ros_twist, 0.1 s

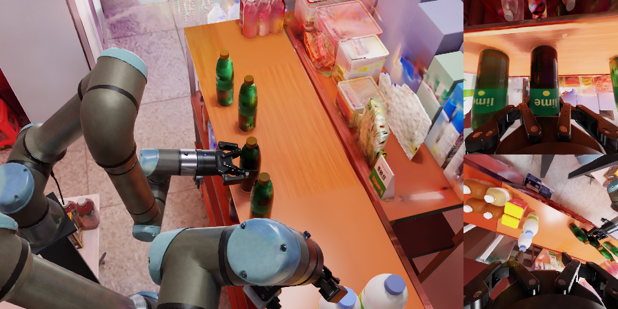R 381 -365 805, 49 2 -87, 0 100 2, 88. L 580 30 499, 85 -48 -22, 49 87 0, 62. Camera 79 -512 1539, 37 47 -80, 79 -62 0

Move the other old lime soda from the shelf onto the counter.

right_twist: {linear: {x: 0.000, y: 0.000, z: 0.000}, angular: {x: 0.00, y: 0.00, z: 0.00}}
right_gripper: {position: 0.088}
left_twist: {linear: {x: 0.000, y: 0.000, z: 0.000}, angular: {x: 0.00, y: 0.00, z: 0.00}}
left_gripper: {position: 0.029}
